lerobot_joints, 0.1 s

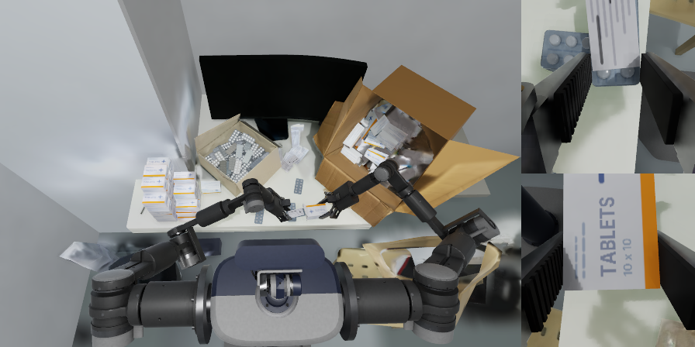R joints -52 46 49 -101 83 86 -57, 406 -228 59, -5 50 -86, 99 10 0, 51. L joints -119 -103 157 -97 -28 92 6, 392 -88 64, 4 -45 -89, -99 -10 1, 34. Camera -93 34 1283, 49 -1 -87, -2 -100 0
{"right_j1.pos": -51.9, "right_j2.pos": 45.7, "right_j3.pos": 48.9, "right_j4.pos": -100.9, "right_j5.pos": 82.7, "right_j6.pos": 85.7, "right_j7.pos": -56.6, "right_grip.pos": 68, "left_j1.pos": -118.7, "left_j2.pos": -102.7, "left_j3.pos": 156.6, "left_j4.pos": -97.0, "left_j5.pos": -27.8, "left_j6.pos": 91.7, "left_j7.pos": 6.2, "left_grip.pos": 45}

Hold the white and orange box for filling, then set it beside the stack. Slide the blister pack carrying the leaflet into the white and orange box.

{"right_j1.pos": -51.9, "right_j2.pos": 45.7, "right_j3.pos": 48.9, "right_j4.pos": -100.9, "right_j5.pos": 82.7, "right_j6.pos": 85.7, "right_j7.pos": -56.6, "right_grip.pos": 66, "left_j1.pos": -118.7, "left_j2.pos": -103.8, "left_j3.pos": 157.0, "left_j4.pos": -95.7, "left_j5.pos": -27.2, "left_j6.pos": 90.6, "left_j7.pos": 6.4, "left_grip.pos": 41}
